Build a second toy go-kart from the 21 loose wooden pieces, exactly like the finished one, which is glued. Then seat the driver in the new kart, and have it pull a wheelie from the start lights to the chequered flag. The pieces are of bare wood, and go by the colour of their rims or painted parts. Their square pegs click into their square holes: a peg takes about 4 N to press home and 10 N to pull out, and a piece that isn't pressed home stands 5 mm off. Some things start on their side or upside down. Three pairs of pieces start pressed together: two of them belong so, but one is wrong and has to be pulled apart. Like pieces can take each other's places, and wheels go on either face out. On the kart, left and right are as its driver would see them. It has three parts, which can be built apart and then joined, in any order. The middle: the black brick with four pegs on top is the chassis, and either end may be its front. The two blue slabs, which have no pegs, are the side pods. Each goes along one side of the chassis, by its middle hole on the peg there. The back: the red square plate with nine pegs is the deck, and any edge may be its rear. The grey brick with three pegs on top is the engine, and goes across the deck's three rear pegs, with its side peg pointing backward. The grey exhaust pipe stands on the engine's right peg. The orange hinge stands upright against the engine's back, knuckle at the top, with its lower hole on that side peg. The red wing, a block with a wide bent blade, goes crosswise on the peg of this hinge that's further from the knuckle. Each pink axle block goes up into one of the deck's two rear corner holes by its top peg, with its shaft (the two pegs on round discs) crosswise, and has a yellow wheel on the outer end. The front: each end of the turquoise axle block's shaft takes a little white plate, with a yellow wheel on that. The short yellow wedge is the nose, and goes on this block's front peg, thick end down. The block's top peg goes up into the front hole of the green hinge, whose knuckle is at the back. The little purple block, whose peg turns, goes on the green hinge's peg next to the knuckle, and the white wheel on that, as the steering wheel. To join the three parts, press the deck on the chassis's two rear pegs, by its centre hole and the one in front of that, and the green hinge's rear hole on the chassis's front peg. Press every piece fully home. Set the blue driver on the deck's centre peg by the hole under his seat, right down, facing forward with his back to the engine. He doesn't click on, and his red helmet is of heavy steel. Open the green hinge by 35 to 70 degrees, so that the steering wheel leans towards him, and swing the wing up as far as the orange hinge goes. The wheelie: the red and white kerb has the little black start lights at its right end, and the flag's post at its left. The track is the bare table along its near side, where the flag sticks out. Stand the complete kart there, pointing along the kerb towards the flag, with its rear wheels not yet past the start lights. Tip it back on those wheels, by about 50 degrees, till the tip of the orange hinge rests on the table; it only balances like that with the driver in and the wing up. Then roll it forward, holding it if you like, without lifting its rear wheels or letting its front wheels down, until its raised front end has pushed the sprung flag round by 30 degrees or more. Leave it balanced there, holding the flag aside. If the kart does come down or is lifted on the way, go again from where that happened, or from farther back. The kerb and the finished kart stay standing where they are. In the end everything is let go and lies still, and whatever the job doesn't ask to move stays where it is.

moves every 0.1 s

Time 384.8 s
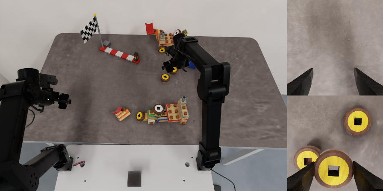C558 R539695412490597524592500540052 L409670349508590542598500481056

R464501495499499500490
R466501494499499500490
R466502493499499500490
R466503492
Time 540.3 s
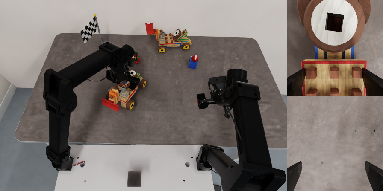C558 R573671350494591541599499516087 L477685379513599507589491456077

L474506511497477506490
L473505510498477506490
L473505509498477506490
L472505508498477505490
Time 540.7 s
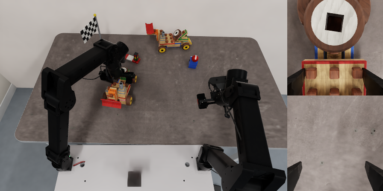C558 R573671350494591541599499516087 L469686382509599507598492483077

L472505507497477506490
L471505507498477506490
L471505506498478506490
L471506506498478506490
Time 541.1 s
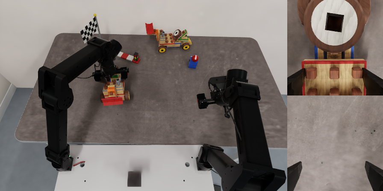C558 R573671350494591541599499516087 L462686385506600507600494508077

L470505505498477506490
L470505504498477506490
L470505504497477507490
L469504503498477507490
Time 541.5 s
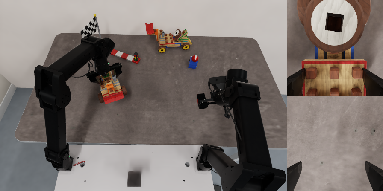C558 R573671350494591541599499516087 L452686388501600506592496539077

L469504502498477507490
L469505502498477507490
L469504501498478507490
L469504501498478507490
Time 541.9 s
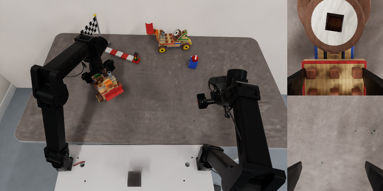C558 R573671350494591541599499516087 L444686389498600505578499563077

L469504500498477507490
L468505499498477507490
L468505498498477508490
L467505497497478508490
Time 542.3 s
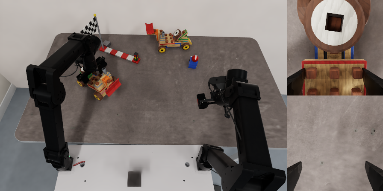C558 R573671350494591541599499516087 L436687391495600504557500582077

L467505496497478508490
L467505496497477508490
L468504495498477508490
L468504494497478508490
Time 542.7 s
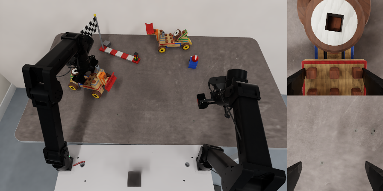C558 R573671350494591541599499516087 L427687391492600501531501595077

L468504494497478509490
L467504493497478509490
L467505492497477509490
L467505491497477509490
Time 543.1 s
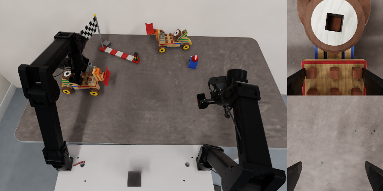C558 R573671350494591541599499516087 L419687391488599499503502600077

L467505490497478509490
L467505489497478509490
L467505488496478509490
L468505487496478510490
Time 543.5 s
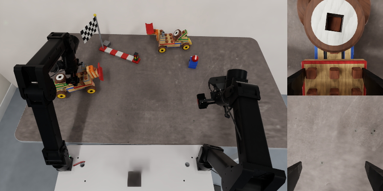C558 R573671350494591541599499516087 L410688390486599496475501597077

L469506487496479510490
L477505488496486508490
L480508488496490507490
L482511489495491507490
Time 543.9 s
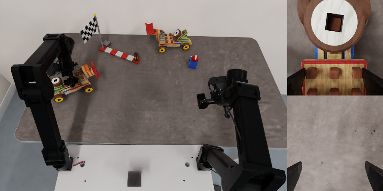C558 R573671350494591541599499516087 L405690388484598493458500591077

L483510490496492507490
L485507490496494507490
L487507490495498507490
L489509491495499507490
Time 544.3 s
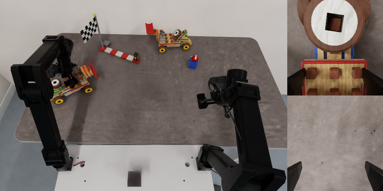C558 R573671350494591541599499516087 L404692388484598492453499588077

L489510491495500506490
L490511491495500506490
L490510491495500506490
L491508491495500505490
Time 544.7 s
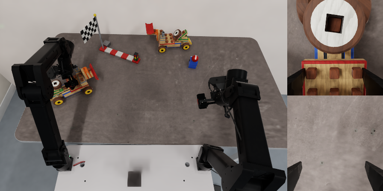C558 R573671350494591541599499516087 L403694388482598492452499588077

L492506492496500505490
L492505492496500505490
L492504492496500505490
L492503492496500505490
